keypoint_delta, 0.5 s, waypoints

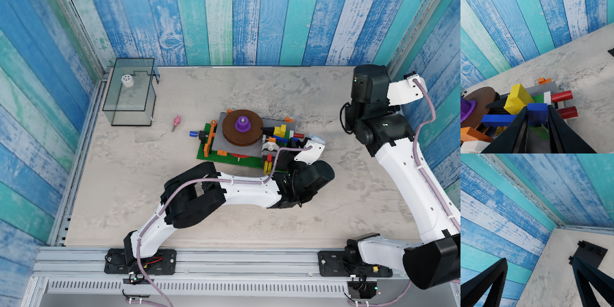R 371 591 536, 58 26 77, 46 68 -57, 68. L 176 797 489, 4 20 98, 92 38 -11, 19. Camera 949, -1 87 49, 100 2 0

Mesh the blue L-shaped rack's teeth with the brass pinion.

R500500500498497503502503498 L485494503503499497535522494
